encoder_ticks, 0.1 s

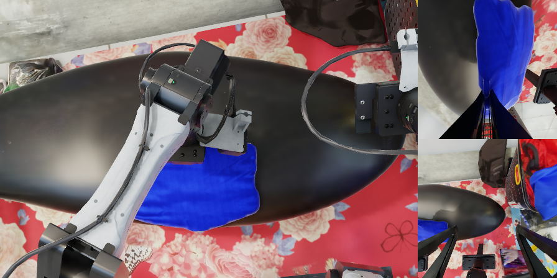R joints -13 76 99 -83 -6 -12, 277 -263 507, 51 -2 -86, 0 -100 2, 98. L joints -32 102 95 -83 0 65, 273 42 353, -1 0 -100, -99 12 1, 9. Camera 46 25 1237, 25 -2 -97, -10 -100 0
1897,2915,3177,1106,1983,1909,98,1681,3210,3125,1101,2050,2787,9

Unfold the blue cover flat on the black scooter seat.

1897,2915,3177,1106,1983,1909,98,1720,3301,3220,1099,2047,2836,0
